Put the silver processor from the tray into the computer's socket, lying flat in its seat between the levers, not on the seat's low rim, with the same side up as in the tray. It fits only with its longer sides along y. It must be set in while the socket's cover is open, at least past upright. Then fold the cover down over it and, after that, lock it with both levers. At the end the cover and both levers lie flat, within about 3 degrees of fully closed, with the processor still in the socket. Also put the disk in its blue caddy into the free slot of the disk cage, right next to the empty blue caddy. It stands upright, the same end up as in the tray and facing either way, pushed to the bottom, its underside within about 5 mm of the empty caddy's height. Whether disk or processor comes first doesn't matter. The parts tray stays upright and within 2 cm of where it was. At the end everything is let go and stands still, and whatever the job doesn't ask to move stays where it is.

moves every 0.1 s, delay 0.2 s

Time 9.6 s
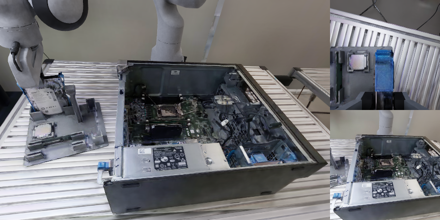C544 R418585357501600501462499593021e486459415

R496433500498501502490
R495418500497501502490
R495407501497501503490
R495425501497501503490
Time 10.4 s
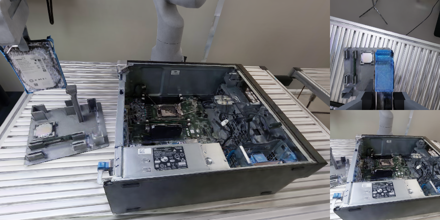C544 R419555357503600503463499593021e497452429

R532447482497503504490
R539462480497503504490
R530475486498502503490
R531484487498502503490
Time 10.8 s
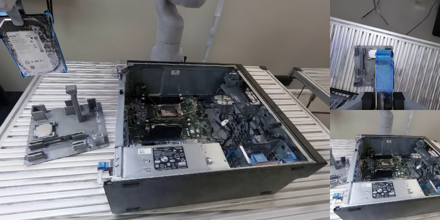C544 R427540352503600502464499593021e502450434

R532488488497503503490
R537489487497503503490
R531488489497502503490
R534486488496502503490
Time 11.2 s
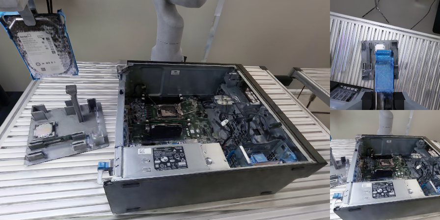C544 R437539347503600504467498594021e504449435

R536486487496502503490
R540486486496503503490
R533486489495503503490
R534486488495503503490
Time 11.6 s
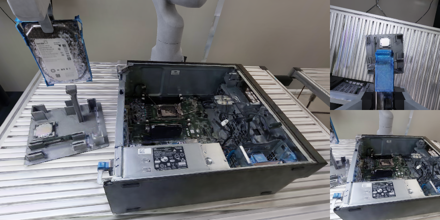C544 R448539342502600504468497595021e507449436

R535486487495503502490
R539486484495503502490
R532487487495502502490
R535487486495502501490
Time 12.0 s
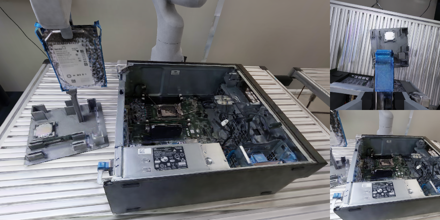C544 R458539337501600505470496595021e509449437

R536487485495503501490
R540487483494504501490
R533487486494503500490
R535487484494503500490
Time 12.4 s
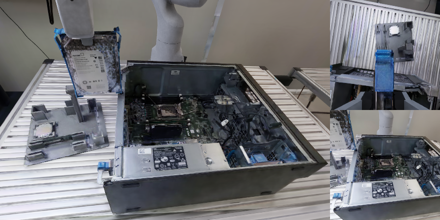C544 R469539332500600505472495596021e510449436

R536487482494503500490
R540487479494504499490
R534487481494503499490
R535487479494503499490
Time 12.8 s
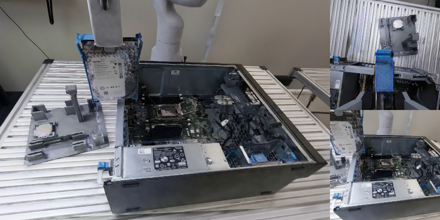C544 R480539329499600505474494596021e512449436

R536487476494504498490
R539487472494504498490
R532488474494504498490
R534489472495503498490
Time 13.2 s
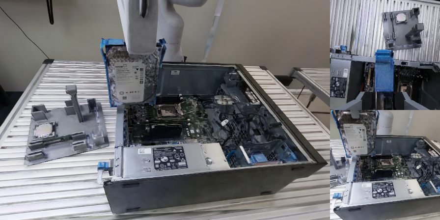C544 R491538325498600505476495597021e513449435

R536490470495504497490
R540491468495504497490
R533491471496503497490
R535491471496503497490
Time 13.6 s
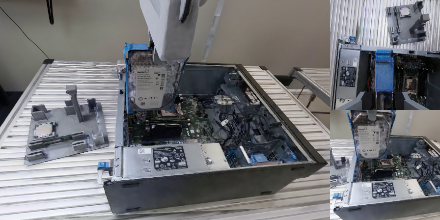C544 R502538321497600504479496598021e514449433

R536491471496504497490
R541490470496504497490
R534490474496503497490
R536489474496503498490
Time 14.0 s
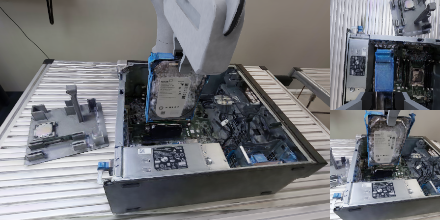C544 R513538316498600503481496598021e514450428

R537489475497504498490
R541489473497504498490
R533489476497503499490
R535490477497502499490
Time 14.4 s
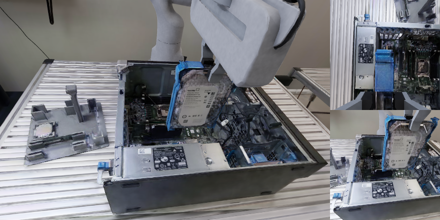C544 R524538311499600503484497599021e515451424

R536490478497502500490
R541489478497502500490
R533489480497501500490
R536489483
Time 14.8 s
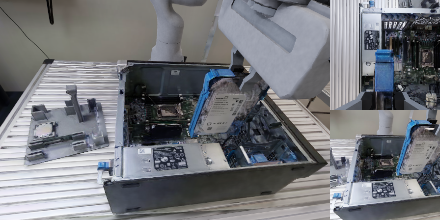C544 R536539308500600503486497599021e515452420

R537489486
R542489488
R534488489497500500490
R537490492497500500490
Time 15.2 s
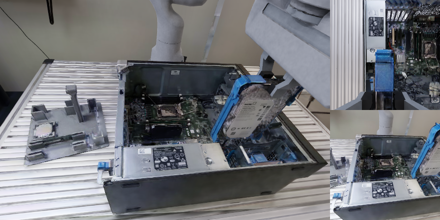C544 R548539307500600503486497599021e517453417

R535491494497500500490
R534492495497501500490
R532492495497500500490
R522491493497500500490
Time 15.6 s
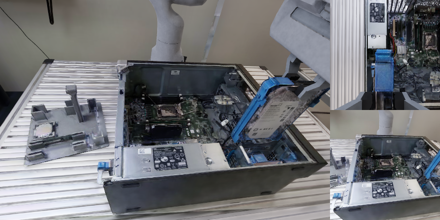C544 R559539308500600503486497599021e519454415

R514496492497500499490
R507499492497501499490
R504502492497501499490
R503500491496501499490
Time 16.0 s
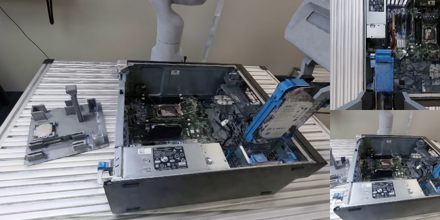C544 R565540309499600504486496599021e520455414

R504500492495500499490
R504500493495500499490
R503500494495500499490
R502501495495500499490
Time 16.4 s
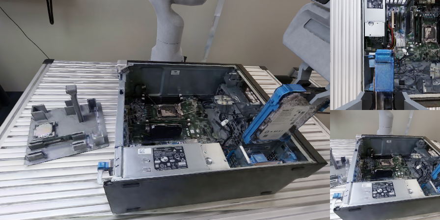C544 R565543309500600505486495599021e520455412

R502502495495500500490
R502500494495500500490
R502497494495500499490
R502495493494500499490
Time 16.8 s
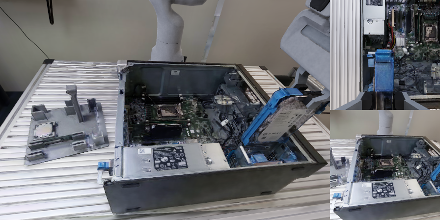C544 R565546310499600505486495599021e520456412

R501493493494501499490
R501492493495501499490
R500492493495501499490
R500492494496500499490
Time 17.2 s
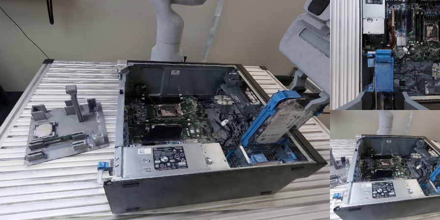C544 R566546310500600504486496599021e520456411

R499493497497500500490
R498494499
R498495500
R498496501
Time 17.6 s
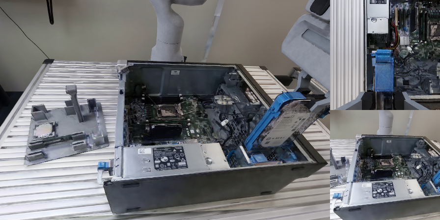C544 R566545308500600501486499599021e520456412

R498498501
R498500501
R498501502
R499502502
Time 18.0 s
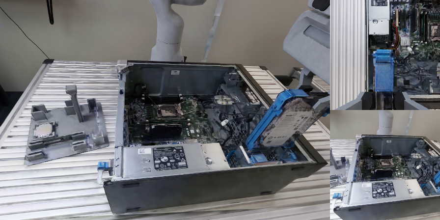C544 R566544308500600500487500599021e520455412

R500501502
R500501502
hold
hold
